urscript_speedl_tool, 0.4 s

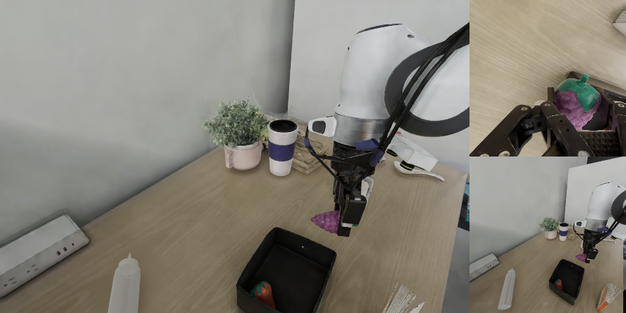R 196 395 368, -4 98 -20, -17 -20 -96, 49. Camera 507, -2 53 84, 100 3 0

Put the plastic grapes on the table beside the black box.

speedl(in_tool([0.069, -0.077, 0.030, 0.00, 0.09, -0.42]), a=5)
rq_move(230)
